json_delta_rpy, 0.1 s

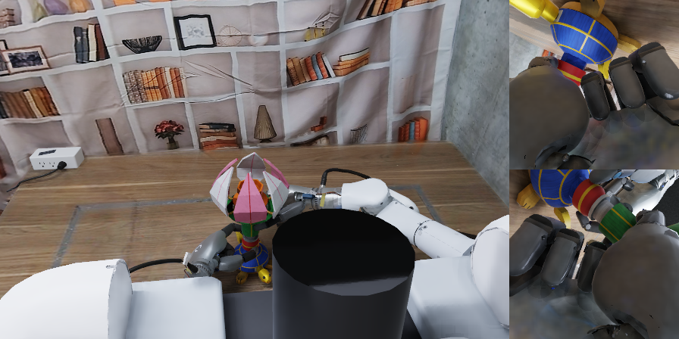R 500 5 136, -53 77 -36, -85 -45 28, 41, tips -35 -148 228, -32 -198 229, -7 -148 128, 12 -151 122, 32 -151 116. L 499 11 69, 33 -80 -50, 93 37 1, 39, tips -44 145 232, -45 195 233, -12 147 136, 10 150 133, 29 151 125. Camera -204 71 813, 80 -8 -59, -10 -99 0

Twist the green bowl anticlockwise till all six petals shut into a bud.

{"right": {"position": {"x": 0.3, "y": 0.2, "z": -0.1}, "rotation": {"roll": -0.1, "pitch": 0.0, "yaw": 0.5}, "grip": 0.30}, "left": {"position": {"x": 0.3, "y": 0.4, "z": 0.0}, "grip": 0.00}}
